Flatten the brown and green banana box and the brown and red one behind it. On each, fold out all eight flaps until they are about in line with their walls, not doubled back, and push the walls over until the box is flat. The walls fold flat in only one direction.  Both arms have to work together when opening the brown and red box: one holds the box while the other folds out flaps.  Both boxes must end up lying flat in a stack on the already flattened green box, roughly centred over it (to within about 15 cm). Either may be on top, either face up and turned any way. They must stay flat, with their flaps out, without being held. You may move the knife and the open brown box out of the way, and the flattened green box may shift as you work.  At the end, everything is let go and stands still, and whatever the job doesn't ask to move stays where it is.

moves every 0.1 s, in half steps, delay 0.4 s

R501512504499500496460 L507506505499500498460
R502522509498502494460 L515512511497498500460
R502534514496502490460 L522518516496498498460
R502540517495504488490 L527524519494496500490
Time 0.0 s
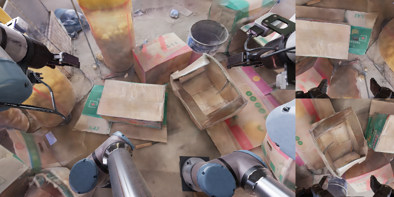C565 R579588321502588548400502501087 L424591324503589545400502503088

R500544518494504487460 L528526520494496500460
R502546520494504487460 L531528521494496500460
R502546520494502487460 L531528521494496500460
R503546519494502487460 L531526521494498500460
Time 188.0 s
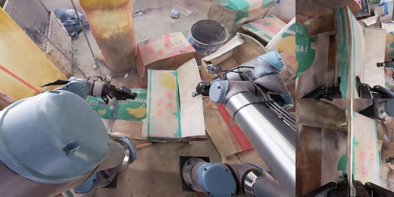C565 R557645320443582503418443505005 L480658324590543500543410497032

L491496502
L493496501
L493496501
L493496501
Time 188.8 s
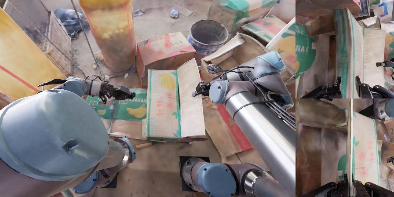C565 R557645320443582503418443505005 L478657324590543500543410497032

L496498501
hold
hold
hold
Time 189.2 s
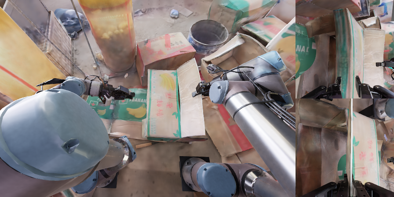C565 R557645320443582503418443505005 L477657324590543500543410497032

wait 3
L499510496489506491540
L496520490477510480540
L496520490477510480540
L497526487472512474540
L497530484468514470533
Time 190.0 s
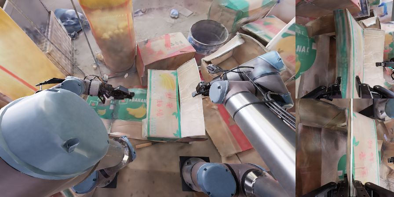C565 R557645320443582503418443505005 L477656324591542500542410497032

L497526487473512476519
L498530486469514471508
L500532484468514470508
L502528487472512474500
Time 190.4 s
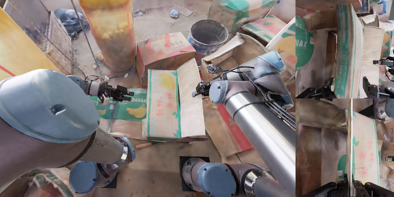C565 R557645320443582503418443505005 L476659323594533492534406505073

L504528486482520468500
L505528485491526463500
L507530483499532456500
L507532483505534451500
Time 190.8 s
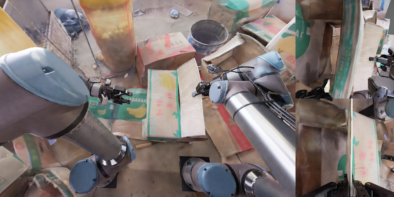C565 R557645320443582503418443505005 L476662321596521483523404515080

L510532484508536448500
L511534482508538448500
L514532483509538447500
L515532481509538447500
